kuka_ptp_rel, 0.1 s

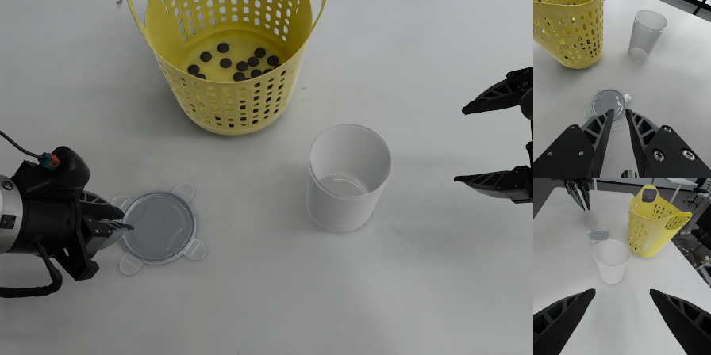R joints -70 -33 79 -97 12 22 77, 427 -225 174, 23 67 -71, 97 -22 11, 82. L joints 85 -32 -81 -119 -21 58 -55, 364 174 128, 24 -54 -81, -83 -54 12, 18. Camera 98 11 809, 42 -1 -91, -2 -100 0

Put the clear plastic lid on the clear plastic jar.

R: PTP_REL {A1 6.63, A2 -0.26, A3 -6.08, A4 2.99, A5 -0.39, A6 -1.41, A7 2.66}
L: PTP_REL {A1 -4.46, A2 -0.19, A3 6.51, A4 1.42, A5 1.31, A6 0.03, A7 0.27}
L: GRIP(18.1)
